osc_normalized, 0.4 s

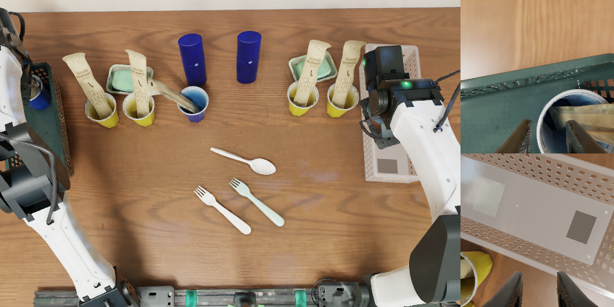R 345 -299 157, 20 -38 -90, -96 -28 -9, 25. L 457 518 120, 9 48 -87, 99 5 13, 26. Camera 41 30 900, 32 0 -95, -2 -100 0

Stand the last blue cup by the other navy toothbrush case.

[0.000, 0.000, 0.000, 0.000, 0.000, 0.000, 0.43, -0.008, 0.013, 0.003, 0.000, -0.006, 0.005, 0.43]
